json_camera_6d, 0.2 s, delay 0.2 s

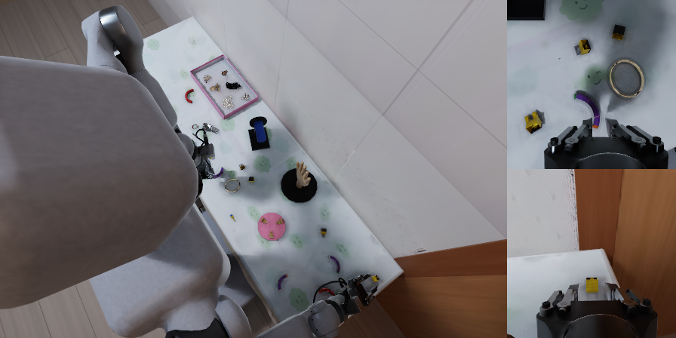R 435 404 1007, 77 -16 62, 44 83 -34, 37. L -165 27 1151, 25 32 91, 19 91 -37, 19. Camera 1105, 0 -38 -93
{"right": {"position": [0.435, 0.404, 1.007], "rotation": [0.460, -0.532, -0.711, 0.440, 0.832, -0.337], "gripper": 0.037}, "left": {"position": [-0.165, 0.027, 1.151], "rotation": [0.950, -0.264, -0.170, 0.187, 0.910, -0.371], "gripper": 0.019}}

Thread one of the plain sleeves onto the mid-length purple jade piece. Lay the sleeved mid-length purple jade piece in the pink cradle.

{"right": {"position": [0.441, 0.404, 1.013], "rotation": [0.463, -0.530, -0.710, 0.438, 0.834, -0.336], "gripper": 0.036}, "left": {"position": [-0.163, 0.029, 1.160], "rotation": [0.949, -0.265, -0.169, 0.188, 0.911, -0.368], "gripper": 0.019}}
